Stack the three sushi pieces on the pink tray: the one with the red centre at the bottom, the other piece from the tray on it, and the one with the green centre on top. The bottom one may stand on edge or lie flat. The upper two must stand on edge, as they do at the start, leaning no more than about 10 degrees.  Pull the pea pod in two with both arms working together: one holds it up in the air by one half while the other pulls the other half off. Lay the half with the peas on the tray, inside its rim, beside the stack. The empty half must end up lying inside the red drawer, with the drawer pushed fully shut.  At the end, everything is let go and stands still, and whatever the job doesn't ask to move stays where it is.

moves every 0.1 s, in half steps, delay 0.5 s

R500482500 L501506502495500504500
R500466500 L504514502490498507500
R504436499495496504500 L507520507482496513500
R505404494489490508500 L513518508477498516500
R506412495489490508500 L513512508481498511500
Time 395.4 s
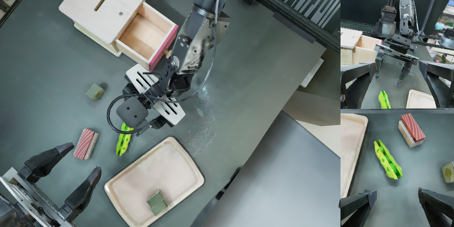C585 R478673267452580465568509427061 L461628244564521574423521561061

R514428499485482511500 L513512511479496515494
R524440505484474512500 L515518511474494519494
R528444505481466514500 L517520513471494521495
R526450506480466517500 L515522511472494525500
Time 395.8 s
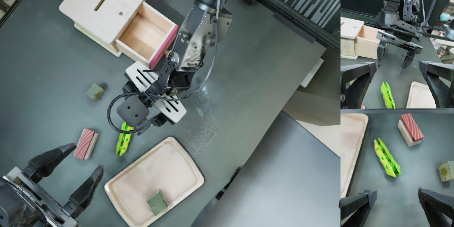C585 R479669268452581465570511429061 L461633244561532572421520558061

R527456507479466515500 L514520512474496529500
R530458508479464515500 L514518512473496527500
R531460509479464515500 L514518512470494524495
R533460508479464515500 L515516511469494522495
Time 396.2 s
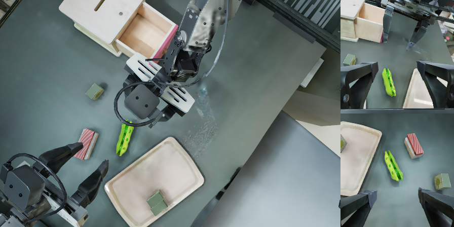C585 R483658269454574451580511441061 L463640245554553565417523551054

R534462510479464512495 L514516512469494522500
R534462510478464511500 L515516511469494522500
R537462510480464510500 L514516509468494521500
R537462510481464508500 L515514511470494519500
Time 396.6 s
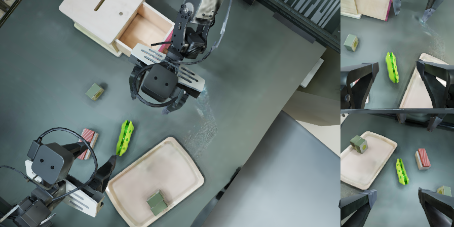C585 R487653270459565436589513456061 L464646246542572555412517545052

R538464512481464508500 L514516512470494519495
R539462514481462508500 L513516511468494521495
R538464512483462507500 L511518512467492519495
R538466512485462506500 L509520516467492519500
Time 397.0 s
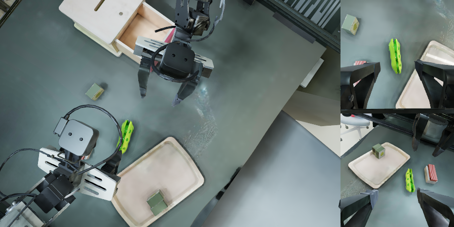C585 R493646272472554420596518479057 L466653247525589537408511537049

R529472509490472503500 L507526517473494514500
R519484506493482500500 L506526515483494510500
R512488503494490499500 L503520515489496505500
R507488500496494498500 L503514515492496503500
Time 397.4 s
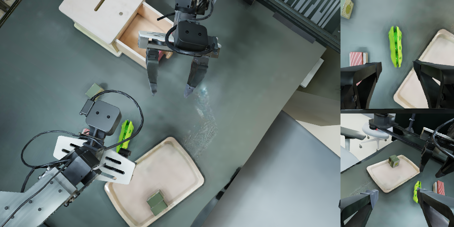C585 R499641274489544411598522499057 L468659247511598517406505532043

R504492499 L503502515
R502492499 L503498515
R499490498 L503496515
R500490497 L503496515
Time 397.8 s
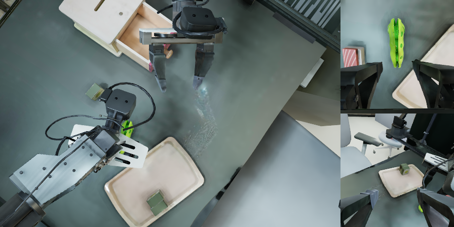C585 R503638276501540408596524512057 L469668248500600501405500530042

R498490497 L502498513
R498494497 L501500512
R498494497 L497500507
R496496498 L495496506
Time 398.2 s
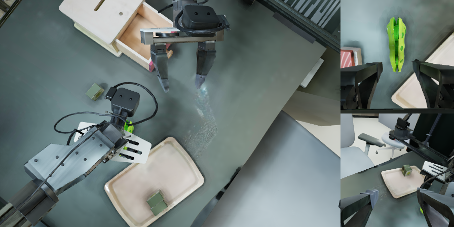C585 R504638276503540409596525514057 L469671248498600498404499529042

R499496498 L496492505
R499496498 L495490506
R496496498 L496488505
L495488504
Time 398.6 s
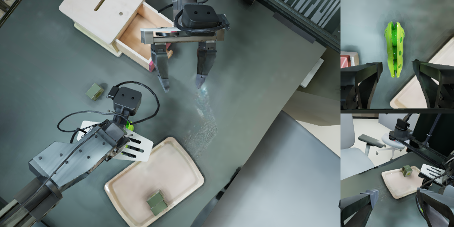C585 R504638276503540408596524513057 L470673249499600499404500529042

L494488505
L496488505
L498488504
L501490502
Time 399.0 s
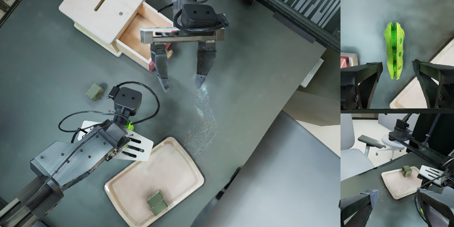C585 R504637276503539408596523513057 L470674249499600499404500529042

L501492502
hold
hold
hold
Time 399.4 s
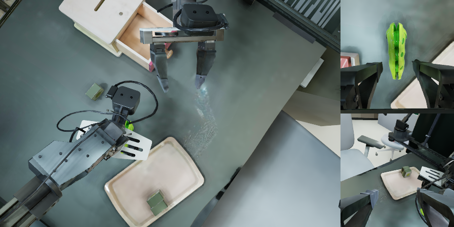C585 R504637276503539408596524513057 L469674249500600499404500528042

hold
L500508500
L498512501
L498520501
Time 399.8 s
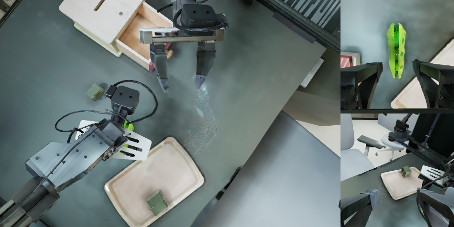C585 R504637276503539408596524513057 L470672250500600500404500528042

L499526498498498501500
L497528500
L498530497
L498528497
L498526497
L499526498497496500500
L498524497
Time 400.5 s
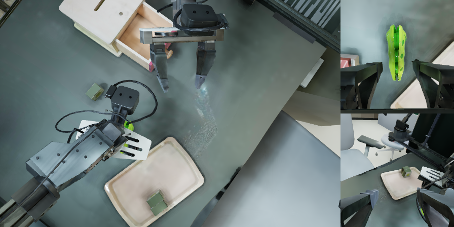C585 R504637276503539408596524513057 L470674250501600501404501528042

L496518498
L498514497
L498514497
L498512497
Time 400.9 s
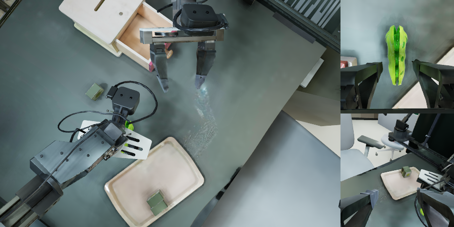C585 R504637276503539408596524513057 L470677250501600501404501528042

L499512498
L499508498
L499504498
hold
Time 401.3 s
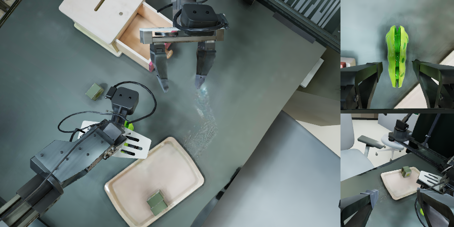C585 R504637276503539408596524513057 L470678250502600501404502527042

hold
hold
L502500499500500500471
L500500500500500500471
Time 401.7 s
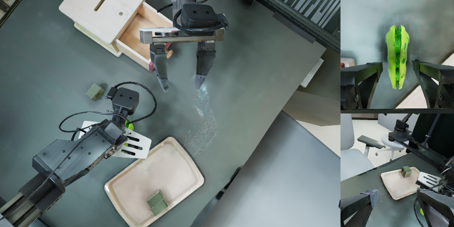C585 R504637276503539408596524513057 L469679250501600500404501527042

L499502498498500501484
L500500500500500500488
L501500502500500500488
L500502500500500500488
L501482502
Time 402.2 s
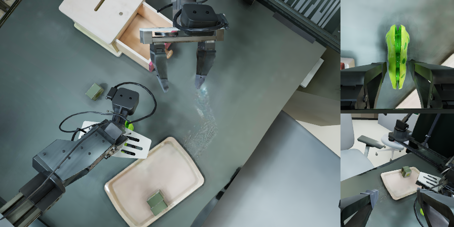C585 R504637276503539408596524513057 L469679250501600500404501527026

L500464500
L505436504509504499490
L515412511518506494490
L521418512520506493490
L527436510526512491490
L534450510533518488490
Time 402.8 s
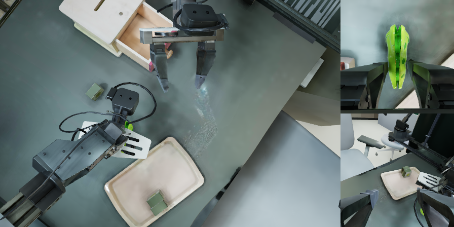C585 R504637276503539408596524513057 L468679248500600498404500527026

L536460509538522485490
L534468505540524484490
L534474505540524484490
L535476504539524482490
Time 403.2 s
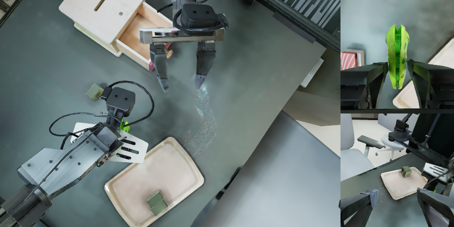C585 R504637276503539408596524513057 L469669250501600505404500528026

L537478503536526481490
L537478503535526480490
L540478504534528478490
L540478501532528477490
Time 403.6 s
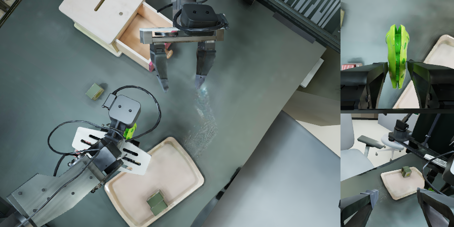C585 R504637276503539408596524513057 L474664251512595527408500540026

L541478502530528476490
L543476498528530475490
L543474501527530473490
L542476500524530472490
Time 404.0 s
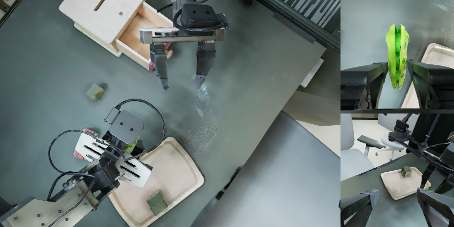C585 R504637276503539408596524513057 L478662252524588541414500550026

L540476504521530470490
L538478505518530470490
L539480506515530469490
L538484502512530469490
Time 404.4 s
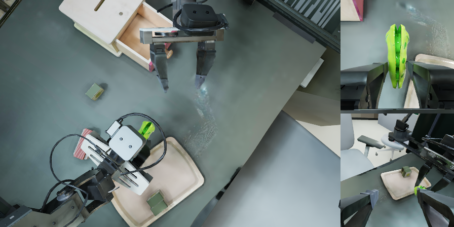C585 R504637276503539408596524513057 L485659253546573550424503565026

L539484499508532470490
L539484499505532469490
R500504490 L537484503502532469490
R500510480 L539474506502534469490
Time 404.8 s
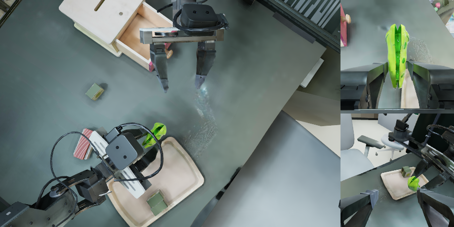C585 R504637276503539408596524513057 L491656253564560548436507577026

R501514467 L532474507502528472490
R507514463 L526476506502522479490
R507510463 L522480506501516484490
R505510469 L519482506502514486490
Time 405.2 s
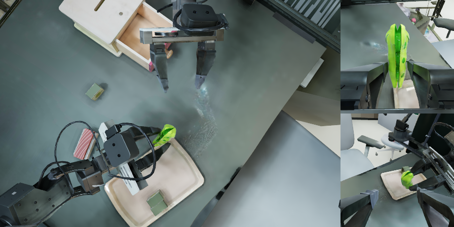C585 R503637275502539408596523512057 L497655253583544534456516588026

R504508475 L516482505503512488490
R503504483 L512484506503508490490
R504504482 L510484507501506492490
R504504482 L511482509501506492490
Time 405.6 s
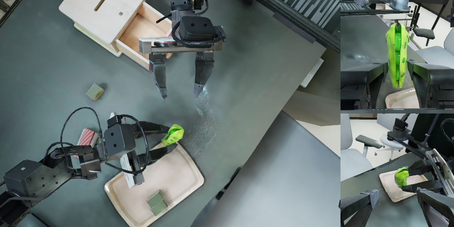C585 R503639270502539408596523512057 L501653253592533521471522593026

R506506481 L510484507501506492490
R506504481 L509482509503506490490
R506504488 L509484509503504493490
R507500493 L507484510503502493490
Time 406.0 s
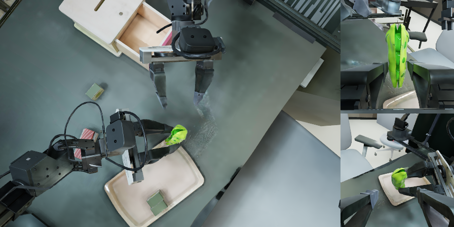C585 R503641268502539408597523512057 L502653253594530516477523595026

R504498495 L506486508
R505500496 L505484506504500495490
R506500495 L505486506
R506498495 L505486506
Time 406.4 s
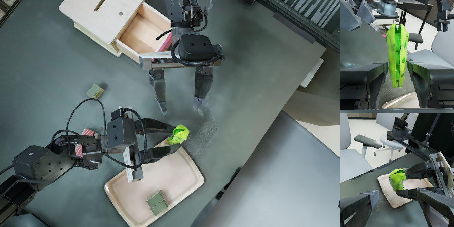C585 R503642265502540408597523512057 L503652253595527512481524595026

R505500496 L503488508
R503498498 L504490505
L501496504
hold
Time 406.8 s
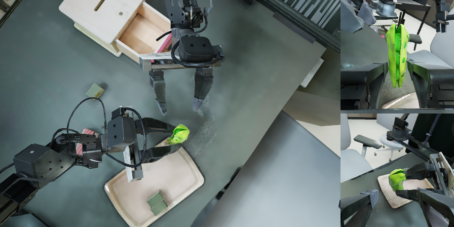C585 R503642265502539408597523512057 L503652253596526512482525595026

hold
hold
hold
hold
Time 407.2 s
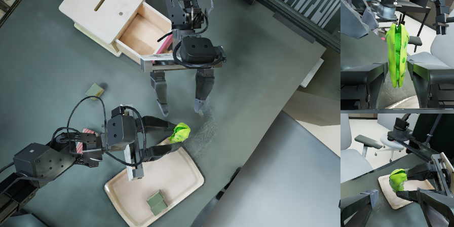C585 R504642264502539408596524513057 L504651254596525512482524595026

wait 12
R501504492
R501504484497498500500
R500508480
R499508478
R502508479499498498500
R500506480
R498506484
R499504486500498500500
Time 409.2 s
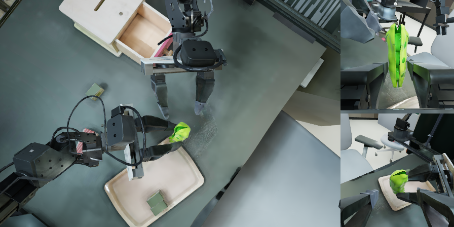C585 R504642263503539408596524513057 L504651254596525512482524595026

R498504484
R499500486
R500502493
hold
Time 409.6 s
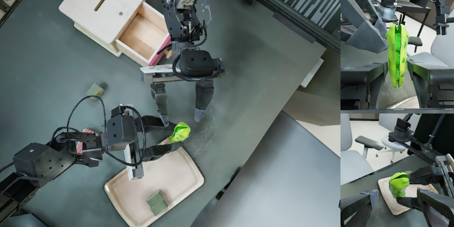C585 R504644259504538408596523514057 L504651254596525512482524595026

hold
hold
hold
hold
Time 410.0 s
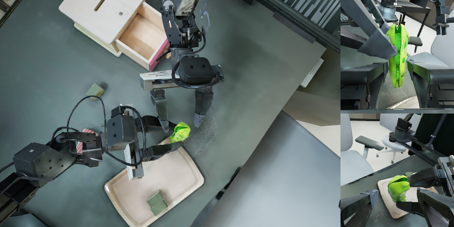C585 R504645257505539408596523515057 L504651254596525512482524595026

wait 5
R500500500500500500460
R500500500500500500460
R500500500500500500474
R500500500500498500483
R502498499498498501483
R503502500500498500483
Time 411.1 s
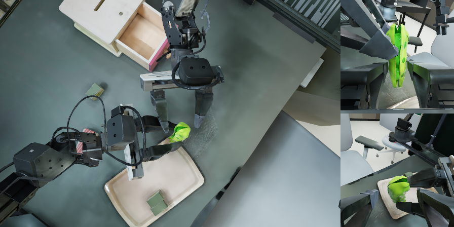C585 R504645257505539408596523515050 L504651254596525512482524595026

R500500500 L500500500500500500521
L500500500500500500521
L500500500500500500514
hold
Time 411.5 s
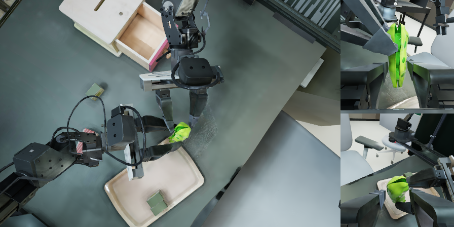C585 R504645257505538408596523515034 L504651254596525512482524595026

hold
hold
hold
L482494498
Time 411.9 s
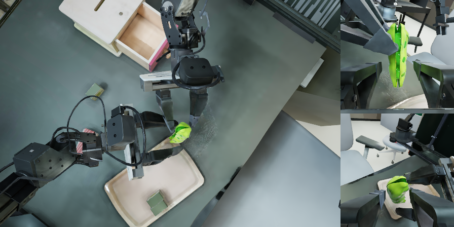C585 R504645257506538408596524516034 L504651254596525512482524595046

L464492494
R497500502496506498490 L452486495503484498500
R497500502495510496490 L450490496508470497500
R493504510493520490490 L463496497512462499500
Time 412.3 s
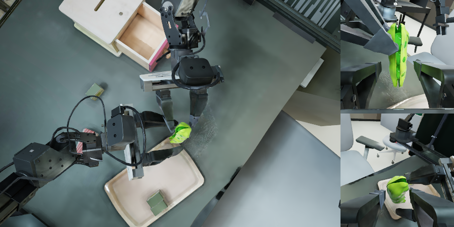C585 R504645257506539408596523516034 L504651254596525512482524595046

R492508516491526487490 L473500497511460502500
R494510519489530485490 L483502490511460505500
R491504519489534485490 L484506492510460507500
R490500520491536487490 L481508494508460511506
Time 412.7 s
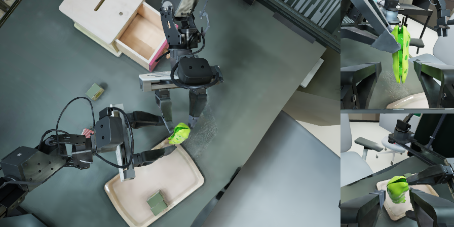C585 R503644256504537407596523513034 L499648254596523518477521595046

R492498520492536489490 L479510495505460514506
R492502523492536489490 L476508495499460516505
R489504523495536489490 L475510493495460516500
R488502524496538488490 L483512490493474510500
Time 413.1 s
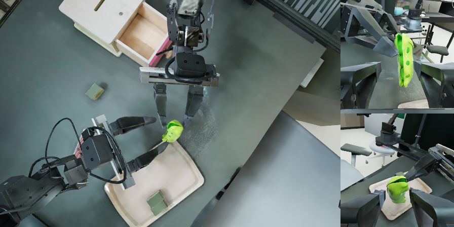C585 R499645258488530405599516493034 L494646256586520547451509587046

R489502525498538487490 L492516489492488506500
R490504524498536487490 L496514491495498504500
R490504524499534486490 L499512491
R494504522501528487490 L495510496491490509500
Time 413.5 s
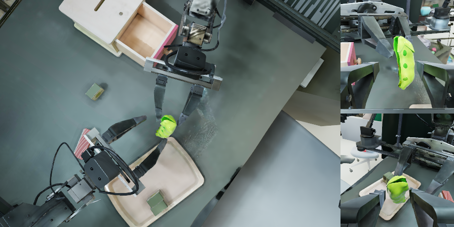C585 R496645261469527409595509470034 L490644258570523568430499572053

R498500514501520492490 L490508500484476512500
R503496508500508497490 L503506508487480507500
R504490502 L517506513493490500500
R504490499 L516508518
